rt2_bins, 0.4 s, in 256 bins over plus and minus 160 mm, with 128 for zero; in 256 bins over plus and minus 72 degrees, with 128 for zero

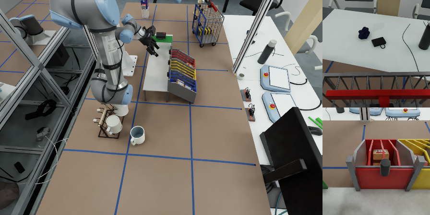R 341 -95 227, 64 -1 -77, -1 -100 0, 88. L 755 461 324, 62 16 -77, 24 -97 -1, 17. Camera 436 -1135 1007, -4 57 -82, 100 7 0

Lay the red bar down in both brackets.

0 128 128 128 128 128 128 0 49 100 147 128 128 128 254
